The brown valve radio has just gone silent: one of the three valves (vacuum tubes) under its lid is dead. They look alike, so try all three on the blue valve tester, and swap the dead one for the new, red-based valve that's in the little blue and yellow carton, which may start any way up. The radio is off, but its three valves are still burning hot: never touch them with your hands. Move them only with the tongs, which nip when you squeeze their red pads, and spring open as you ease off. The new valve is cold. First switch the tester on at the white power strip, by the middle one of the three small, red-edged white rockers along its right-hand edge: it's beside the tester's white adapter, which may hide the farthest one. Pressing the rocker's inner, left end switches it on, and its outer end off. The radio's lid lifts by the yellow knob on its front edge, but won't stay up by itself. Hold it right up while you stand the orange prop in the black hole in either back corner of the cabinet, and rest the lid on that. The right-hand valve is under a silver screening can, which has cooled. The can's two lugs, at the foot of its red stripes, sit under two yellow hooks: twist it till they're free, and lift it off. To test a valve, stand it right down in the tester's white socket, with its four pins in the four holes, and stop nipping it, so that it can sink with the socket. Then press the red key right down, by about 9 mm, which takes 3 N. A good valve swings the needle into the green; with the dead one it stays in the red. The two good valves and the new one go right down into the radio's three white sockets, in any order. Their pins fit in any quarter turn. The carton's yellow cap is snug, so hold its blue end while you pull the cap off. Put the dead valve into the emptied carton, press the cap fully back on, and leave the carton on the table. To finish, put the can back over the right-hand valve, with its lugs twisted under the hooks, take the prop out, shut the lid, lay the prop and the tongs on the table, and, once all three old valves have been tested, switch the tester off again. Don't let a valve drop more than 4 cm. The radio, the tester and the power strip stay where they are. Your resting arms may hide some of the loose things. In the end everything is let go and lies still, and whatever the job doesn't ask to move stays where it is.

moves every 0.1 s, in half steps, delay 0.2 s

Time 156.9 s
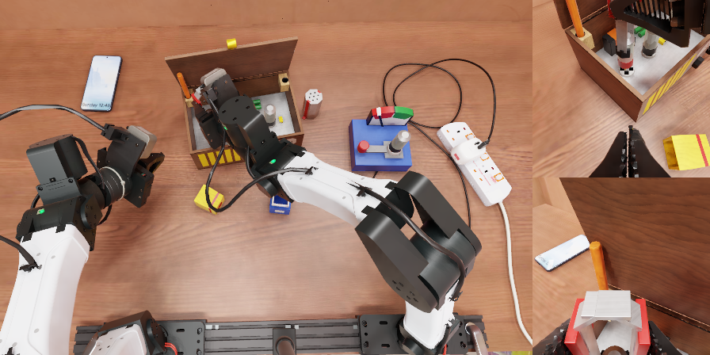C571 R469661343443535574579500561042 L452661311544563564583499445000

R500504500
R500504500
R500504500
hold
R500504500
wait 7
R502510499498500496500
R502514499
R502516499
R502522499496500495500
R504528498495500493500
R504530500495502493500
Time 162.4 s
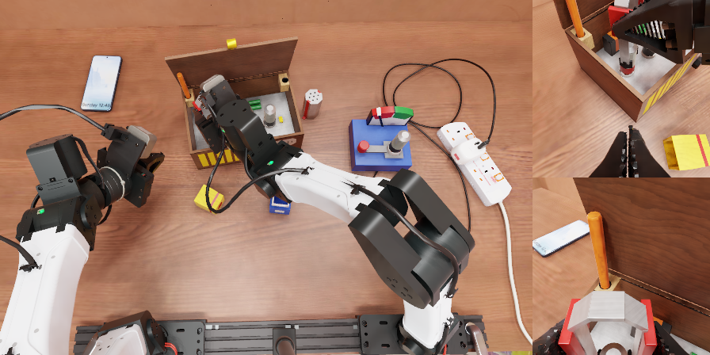C571 R470670342446542573580497561057 L452661311544563564583499445000

R494460502507498510500
R494460501507498510500
R491430504510498513500
R486398508514498518500
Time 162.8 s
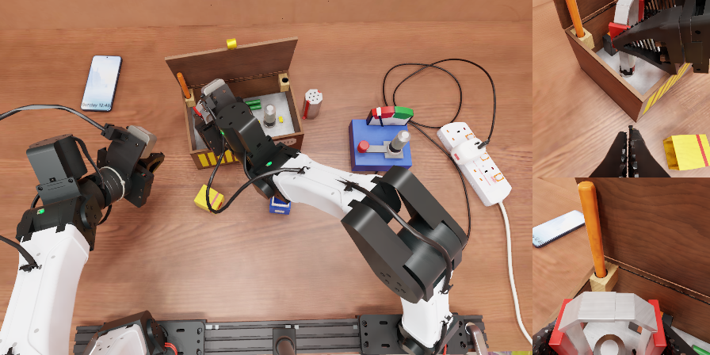C571 R470670343446541574580497560057 L452661311544563564583499445000

R486370508514498518500
R487352506514498518500
R483350486513496514500
R479358466509494511500
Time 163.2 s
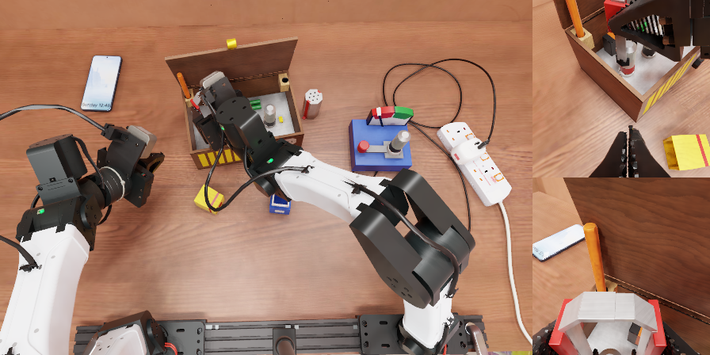C571 R469660344445537575580497560057 L452661311544563564583499445000

R527402456505494507500
R576438454502496506500
R619470453503498501500 L537508504499508498500
R642488465503502501500 L574516505497518499500
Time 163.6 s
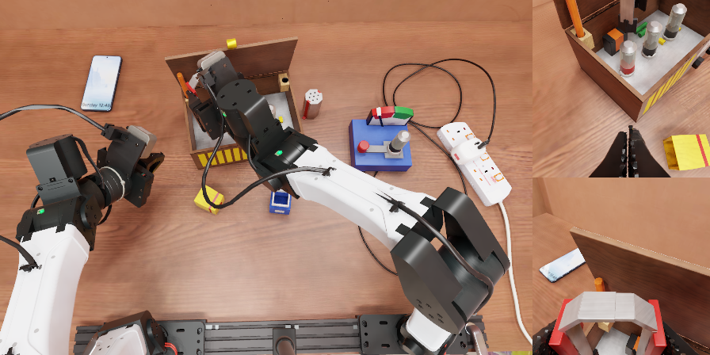C571 R474644339444533576580498560057 L452661311544563564583499445000

R646492470506500499500 L616522506497524497500
R641488467506498499500 L631530505495522498500
R637488465508496499500 L642520515497520499500
R632488462508494499500 L643510523499518498500
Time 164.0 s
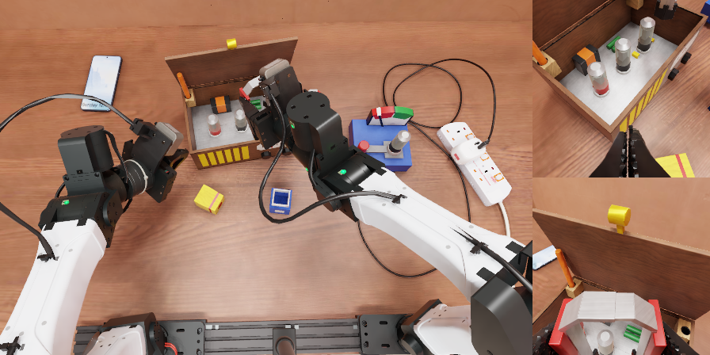C571 R502643336449532580584497555057 L469660313555559559572501431000

R629490461506492498500 L644514525497516499500
R627490462506490498500 L645510527500516500500
R627490460506490498500 L646522520498516501500
R621492458506488499500 L645526518498516501500
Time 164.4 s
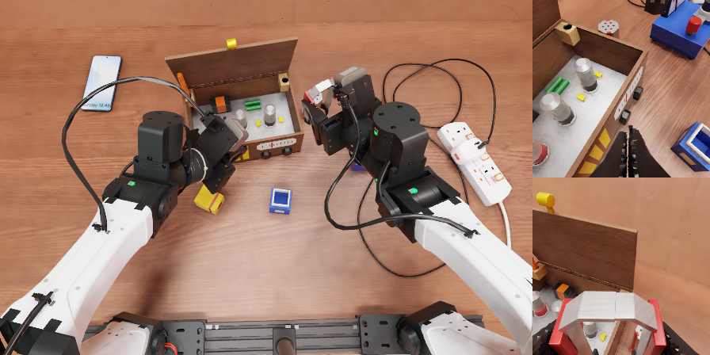C571 R530640333454529584587494549057 L497662316566558548558500419000

R617490458506486499500 L645526518498518501500
R611492459506484499500 L646526520498520501500
R591482469510482498500 L645526518500520500500
R572472480512482497500 L641526513500522500500
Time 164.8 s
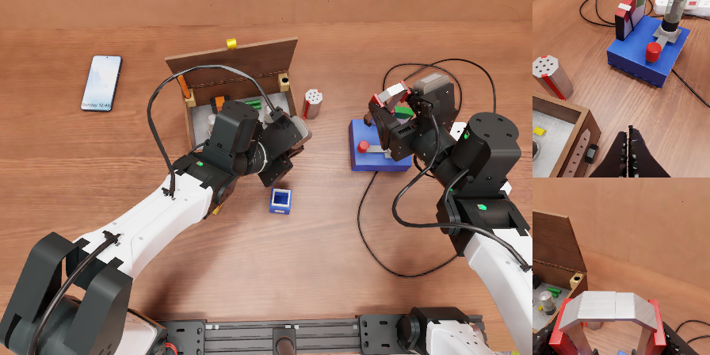C571 R558637329460526588590492543057 L524667317573558535544499410000

R531514480504480498500 L601518511501514502500
R504554483498482501500 L562510508501508502500
R486556488494484502500 L525504507
R484550489491488504500 L509504507
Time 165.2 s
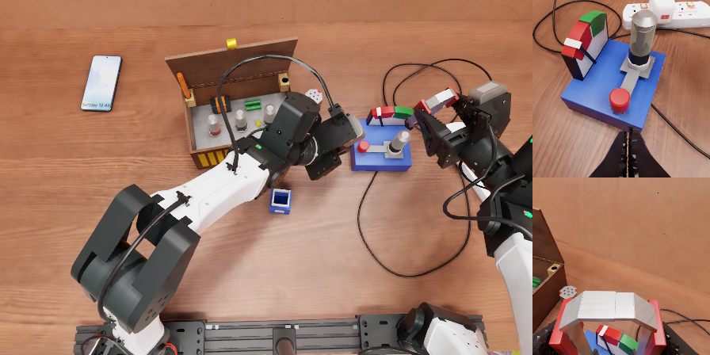C571 R570636327459523588589488544057 L543670319577558526534498406000

R486524493495492504500 L503506503
R489516494497492503500 L503510501
R489518494495494504500 L503510501
R489518496495494504500 L503510501
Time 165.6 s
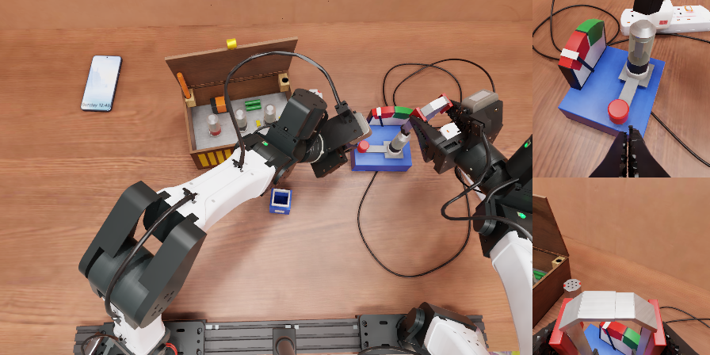C571 R569641326457525587588489547057 L544669320577558526533499406000

R492516497497496503500 L501508502
R495510498
R497504497
hold
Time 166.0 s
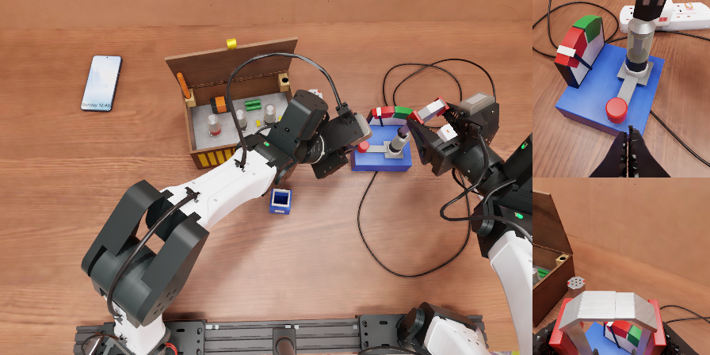C571 R568643325455525586587491548057 L544670319577558526533498406000

hold
hold
hold
R501512502494500501500
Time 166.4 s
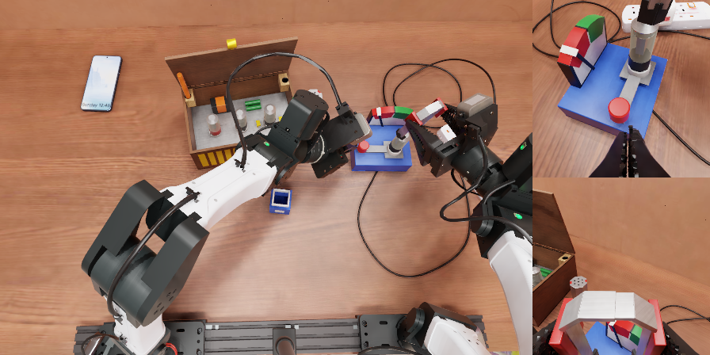C571 R568643325454525585587491549057 L544670320576559527534499406000

R502524504489500500500
R502536506487500501500
R504538509488500503500
R505536511490500502500
R505534511490500502500
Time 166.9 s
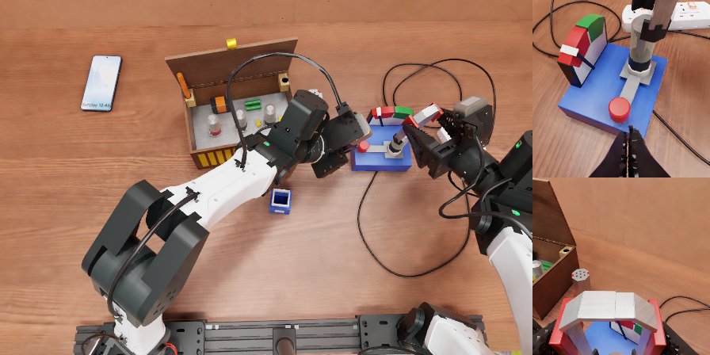C571 R568648326454530583587497549057 L544670320576559527534499406000

R503520507
R502506504
R502498504
R502496504
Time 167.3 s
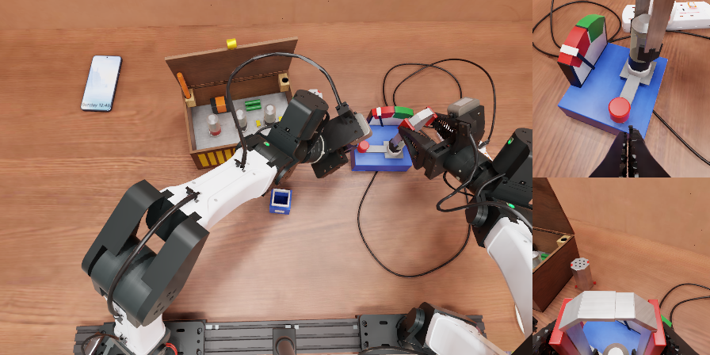C571 R568653327453533582587501550057 L544670320576559527534499406000

R501496502
R501496502
R501496502
R501496502
R501496502
R501496502
R501496502
hold
hold
R501496502
hold
R501496502
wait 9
R501498502500500500478
R500500500500500500478
R500500500500500500489
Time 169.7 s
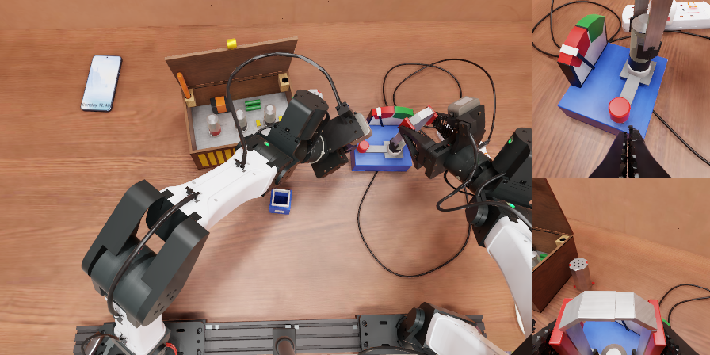C571 R568653327453533582587500549047 L544670320576559527534499406000

R500500500500500500494
R500500500500500500494
R500500500500500500494
R500500500500500500504
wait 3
R500496500502500499500 L462498488501498502500
R499490498 L422496477
R498472494509500496500 L388494457499502503500
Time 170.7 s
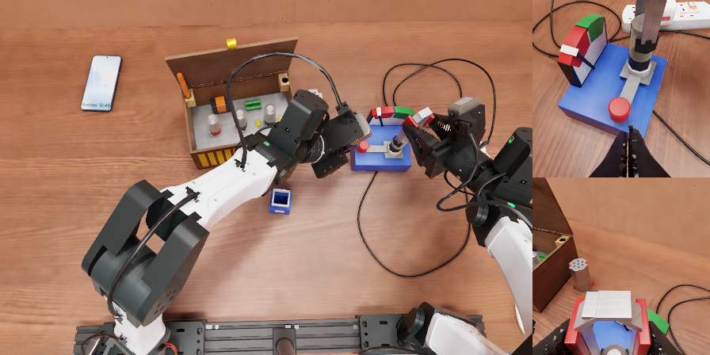C571 R568653327453533582587500549042 L544671320576559527534499406000

R496452491515500495500 L371476458503506501500
R492436486522498495500 L367470451506510499500
R488432483523494497500 L367476440506514498500
R488434498508494499500 L368480433506518498500
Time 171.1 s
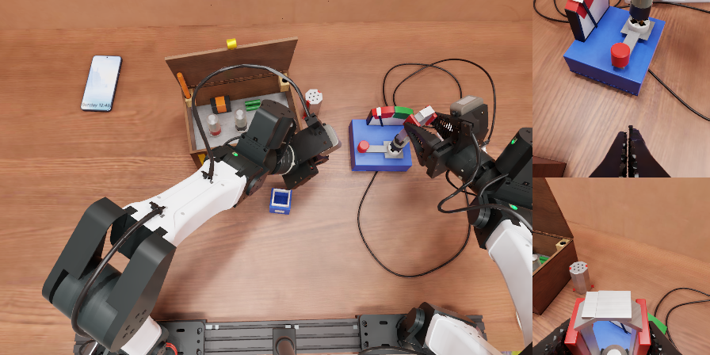C571 R568648326454530584587496549042 L524672313573563525535496407000

R487432516496494502500 L370480432506520498500
R467450504492496501500 L376478434509520496500
R443478483492498501500 L380476434511522495500
R411500460491504504500 L386464449519522494500
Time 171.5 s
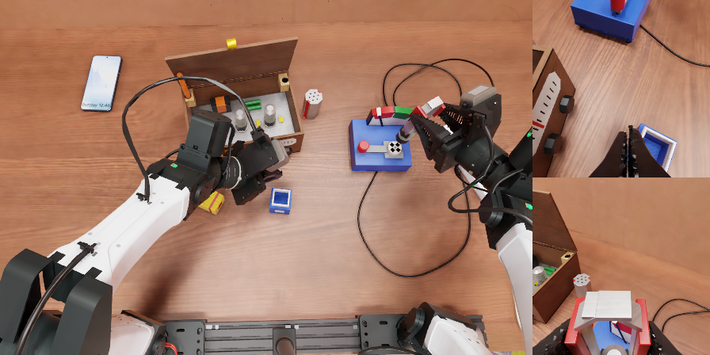C571 R567638327453530583586496550042 L501671303572566520533492406000

R395490449495510504500 L394450465527524493500
R385502441493516505500 L421460473527524493500
R391514445492522506500 L446468482527526493500
R396536451489528505500 L476474491525522493500
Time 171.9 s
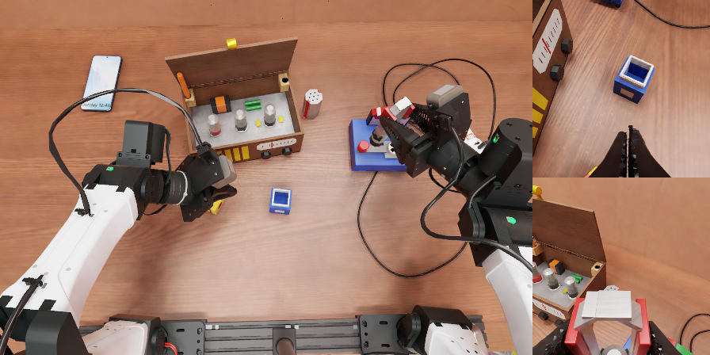C571 R545634318448531580583496555042 L481668295573567514529489405000

R404550459488532503500 L491480500522514495500
R412562462490536502500 L499486503515508495500
R418564466494540502500 L498488501508504494500
R423550474495540504500 L498488501507502495500
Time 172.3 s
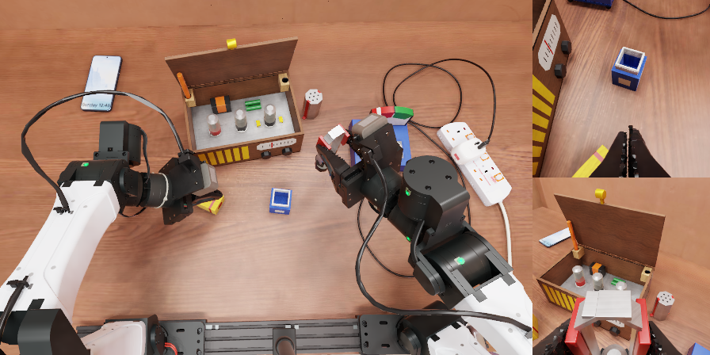C571 R520636307447532578582498557042 L478667294575565513520497402000

R429530483499538507500 L498488501507502495500
R473542499500536504500 L498490501505500496500
R506554508501532502500 L500492500
R524544511501526502500 L500494500
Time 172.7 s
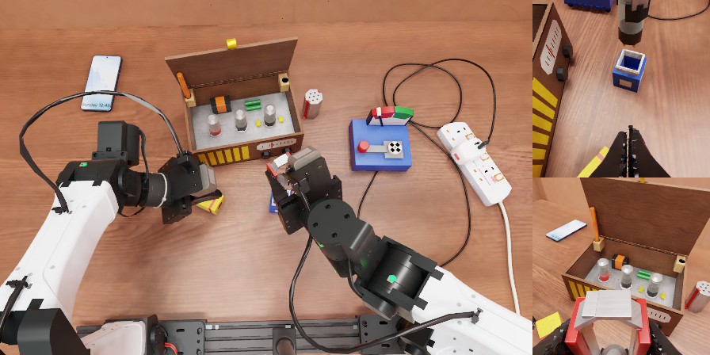C571 R503645300454535582587499549042 L478666294576564514519499402000

R525544502498516496500 L500496500
R519532498498510496500
R513522499499508498500
R512522497499506498500
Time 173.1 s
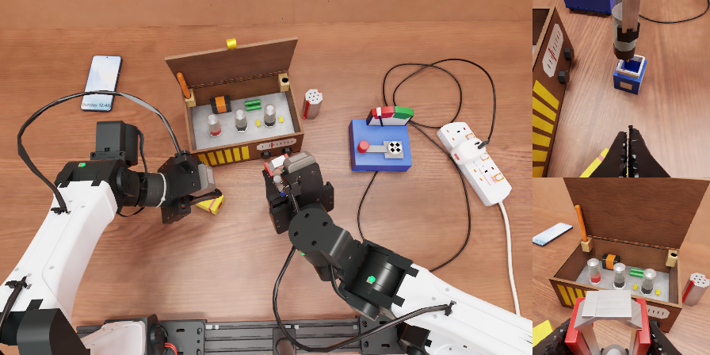C571 R505648302461534586591499541042 L478665294576563514519499402000

R510522498
R507520497
R506512498
R502506499
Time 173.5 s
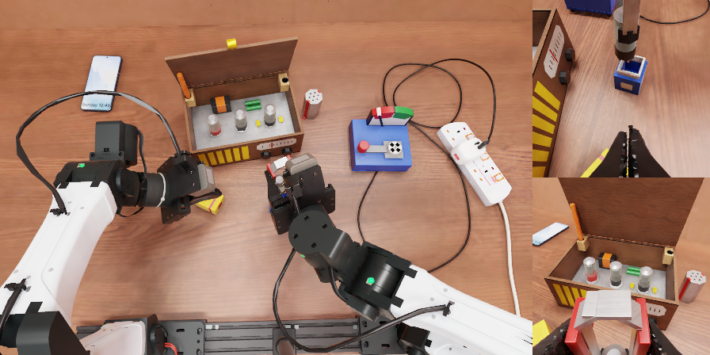C571 R506650302463534586592499540042 L478665294576563515519499402000

hold
hold
hold
hold
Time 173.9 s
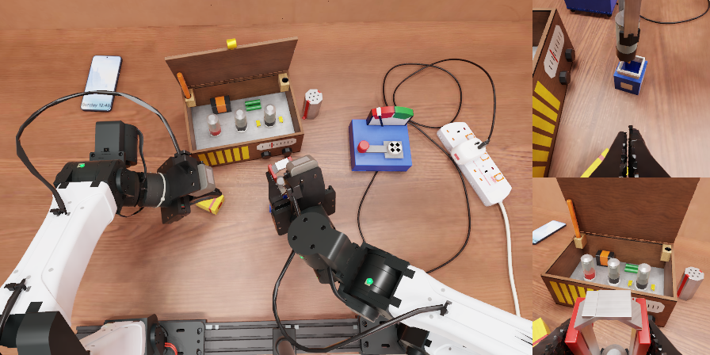C571 R506651302464534587592499539042 L478665294576563515519499402000

R500508500497500499500
R499514498495500498500
R497518499495500498500
R497520499494500496500
R499522498494500496500
R499520498494500496500
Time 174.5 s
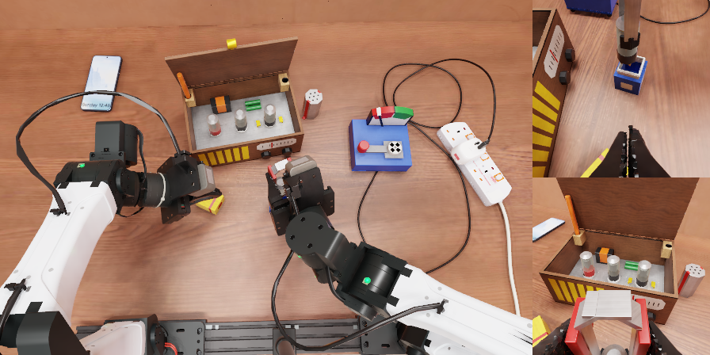C571 R506653302465536586592499538042 L478665294576563515519499402000

R499514498
R499510498
R499504498
hold
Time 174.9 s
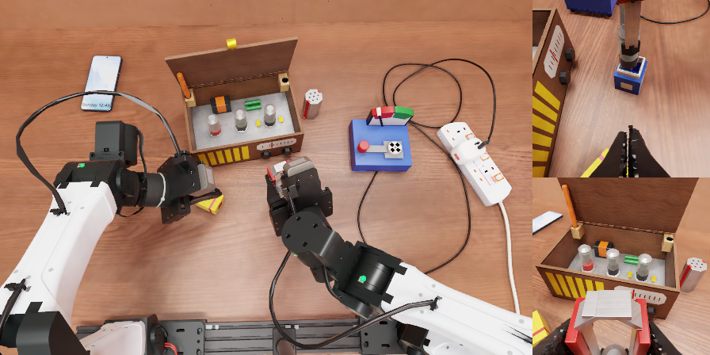C571 R506655302465538586593499538042 L478665294576563515519499402000

hold
R499514498495498498500
R497524499492500497500
R497522499494498496500
R497514499
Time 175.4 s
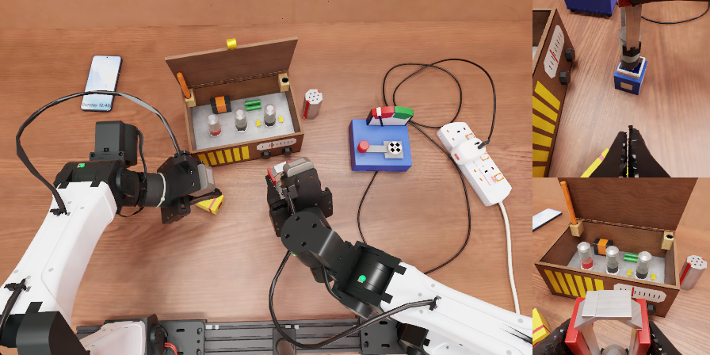C571 R506657302466540585593498538042 L478665294576563515519499402000

hold
hold
hold
R499510498
R500518500
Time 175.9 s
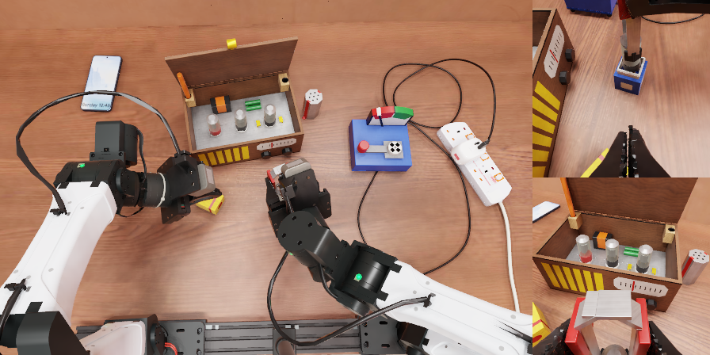C571 R506658302466541585592498538042 L478665294576563515519499402000

R500522500
R500518500
R503514501
R501514502
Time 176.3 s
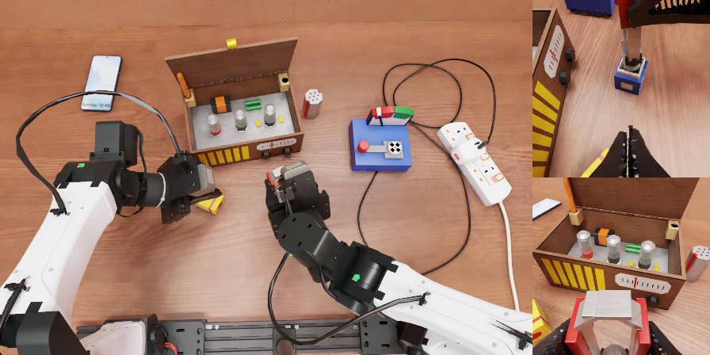C571 R506661302466542584592497539042 L478665294576563515519499402000

R501516502
R500516500
R500510500
R501504502
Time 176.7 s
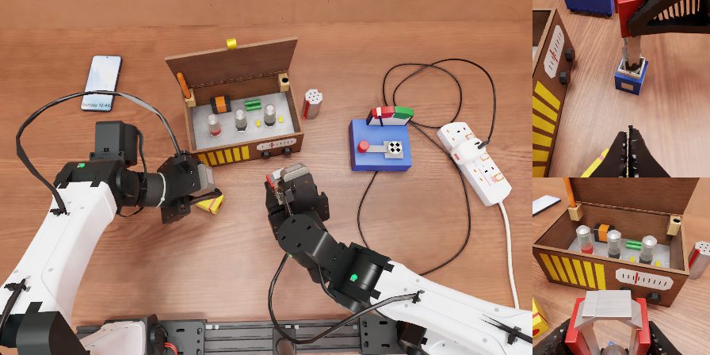C571 R506664301466542584592498539042 L478665294576563515519499402000

hold
hold
R501502502500502500515
R501502502500502500515
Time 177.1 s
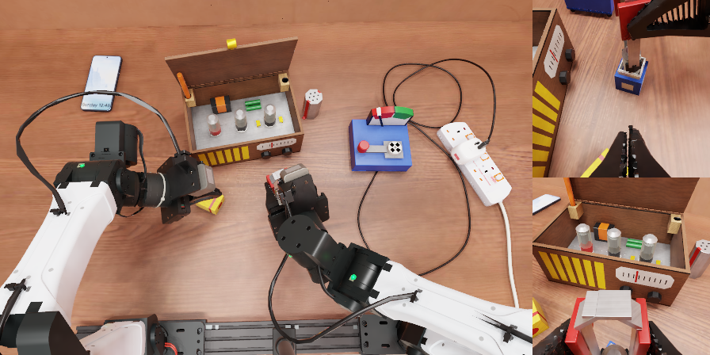C571 R506664301466542584592498539042 L478665294576563515519499402000

R503502501500502500508
hold
hold
hold
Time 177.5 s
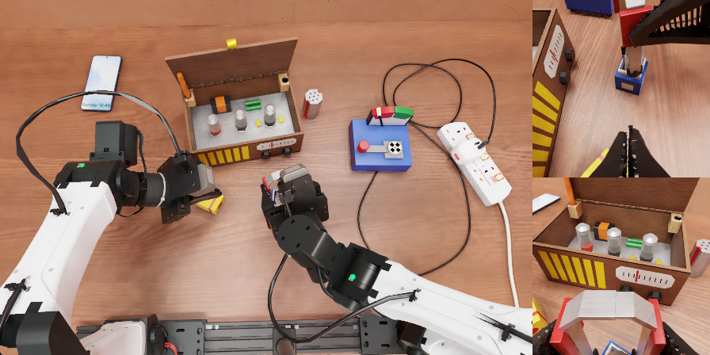C571 R506664302466542584592498539057 L478665294576563515519499402000

R496480506502500504500
R489462509506500508500
R486434508506500508500
R486406508507500510500
R497380512508502514500
R507370517509504516500
R526402509494504507500
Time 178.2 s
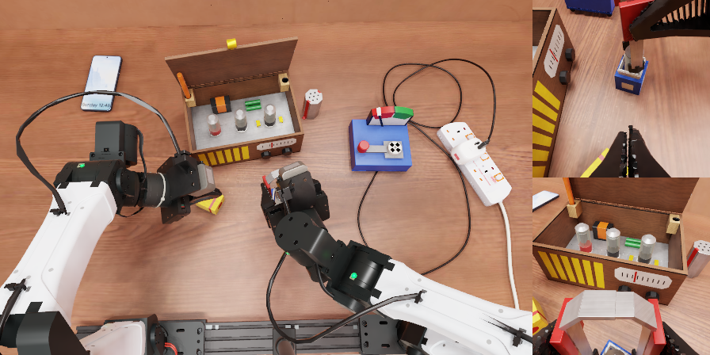C571 R506658302466543584592497539057 L478665294576563515519499402000

R536430502480502500500
R551454491463500496500
R558464484453498496500
R547486484449498498500
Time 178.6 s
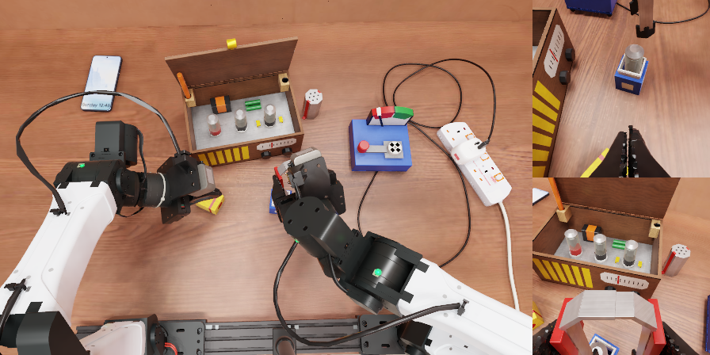C571 R514653301475557578593493536057 L478665294576563515519499402000

R529508487448496501500
R517528488444494496500
R512542488438492492500
R509546490438492492477
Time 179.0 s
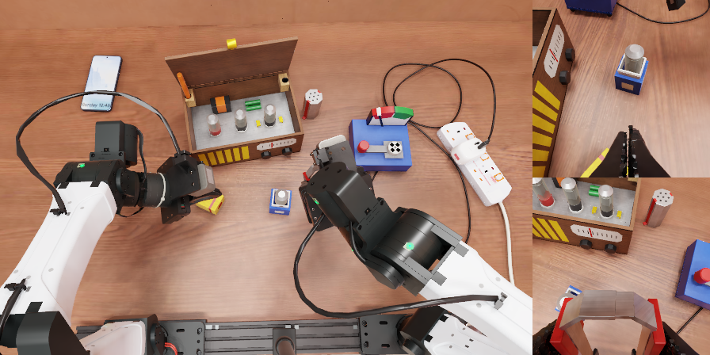C571 R526658298485581556594495533057 L478665294576563515519499402000

R508550492440492491477
R508560494439492489488
R510566493439492489495
R513568494439494489495
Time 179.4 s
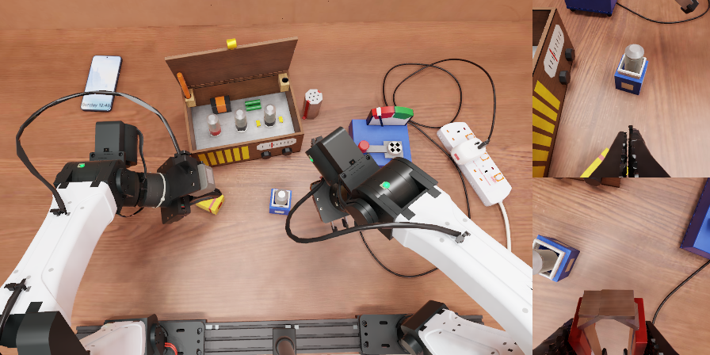C571 R532670295497598522594495534040 L478665294576563515519499402000

R515570495439496489495
R510560498446494491505
R504550498452494495500
R502550488467494499500
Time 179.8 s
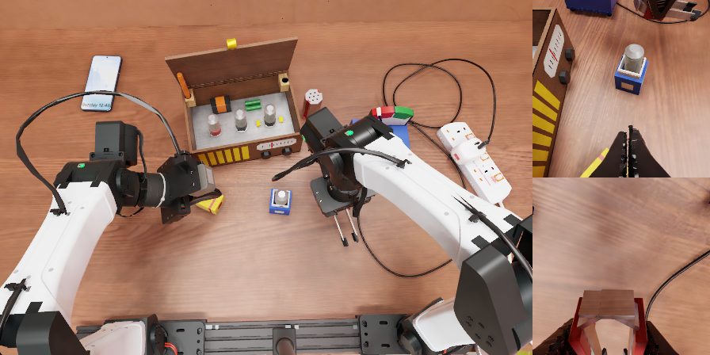C571 R537685292511598485594495535040 L478665294576563515519499402000

R503558481477496501500
R502550484486498504500
R504544483488498503500
R503524486491500504500
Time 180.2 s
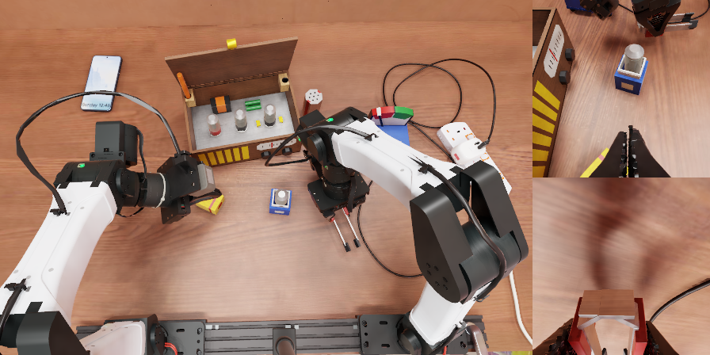C571 R538694291515595473593497538040 L478665294576563515519499402000

R502510488492500506500
R499502492493500505500
R499502494493500505500
R499502494493500505500
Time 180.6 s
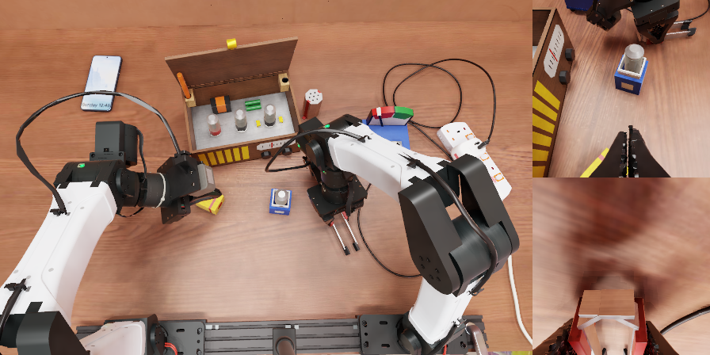C571 R538697290515595472592497538040 L478665294576563515519499402000

R499502494493500505500
R499502494495500504500
R499502494
R500500496
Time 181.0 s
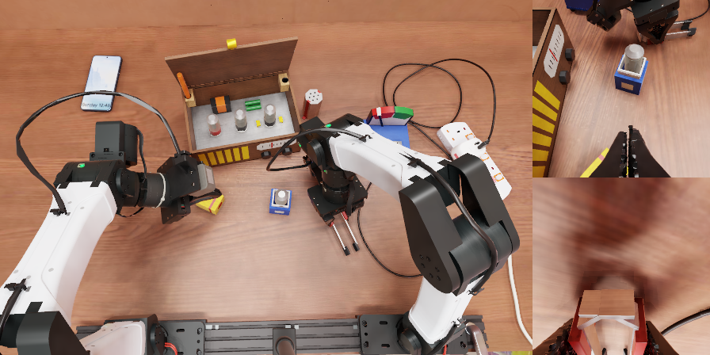C571 R538697290513595470592499538040 L478665294576563515519499402000

hold
hold
hold
hold
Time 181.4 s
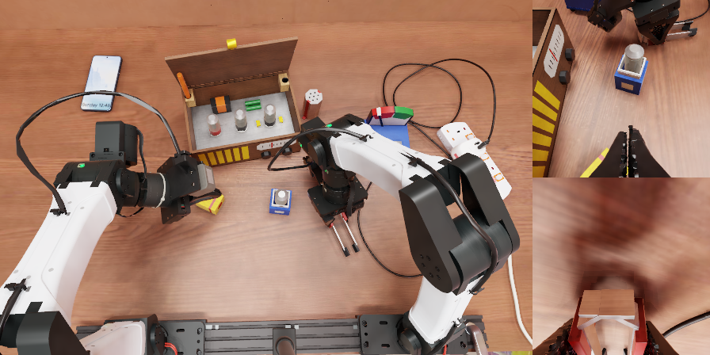C571 R538697289512594470592500538040 L478665294576563515519499402000

R495488513505502502540 L503514488494488502540
R487474525511502504540 L506528478492476506540
R486446528511500506521 L504528479485456505540
R485418531514500507500 L502524490479442502529
R486400554527496512500 L499522498474430500520
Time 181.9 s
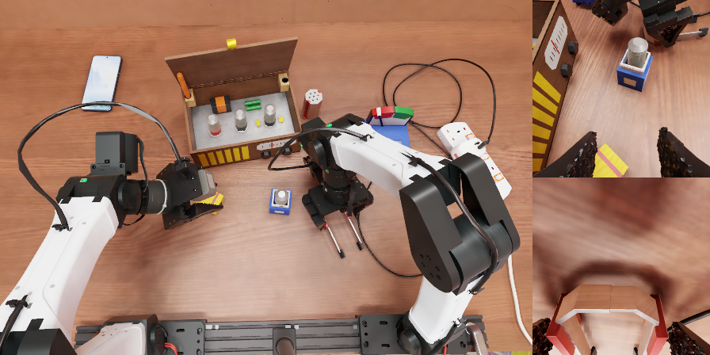C571 R538696289513594468592500538079 L478668293573564524529502404048

R488390577540492517500 L496526502470422500506
R483394606553486527500 L491528504467416499500
R481400622561480535500 L484530509470410500500
R480406631564476538500 L479530511472408501500
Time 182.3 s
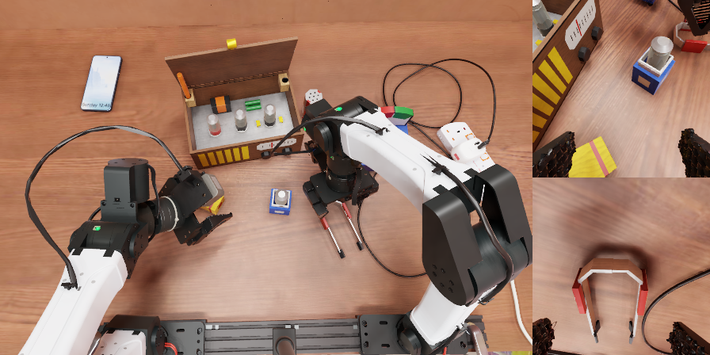C571 R537683296507597479592502540080 L479671292562566542558496419068

R483404632566474537500 L476528515477406501500
R485424617561472535500 L474510526483404501500
R487444606556470533500 L476492536489402500500
R485470607548470531476 L475490537492402501500
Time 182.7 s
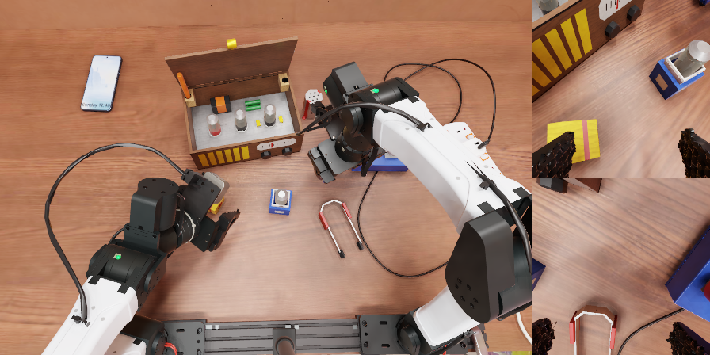C571 R535675318489599511587505549080 L480675291543573554585488448068

R484494605544470531476 L472488536494402502500
R481502606544470531488 L473488533496402502500
R479514596539470529500 L474488531501402502500
R479514572530474524500 L479486531503404501500
